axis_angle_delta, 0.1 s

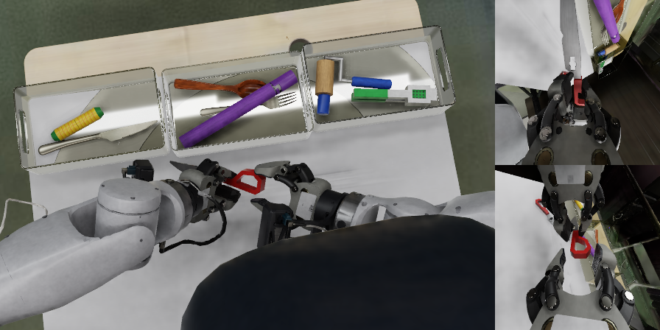R 300 -3 188, 48 76 -43, 85 -28 46, 52. L 317 46 167, 25 -53 -81, 85 -29 45, 14. Camera 187 34 1117, 16 -2 -99, -15 -99 0

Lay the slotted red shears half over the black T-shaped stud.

right position: 0.2 0.2 0.0; rotation: -0.05 -1.00 -0.04 0.4; gripper: 1.2
left position: 0.0 0.0 0.0; rotation: 0.49 -0.68 -0.54 0.1; gripper: 0.0
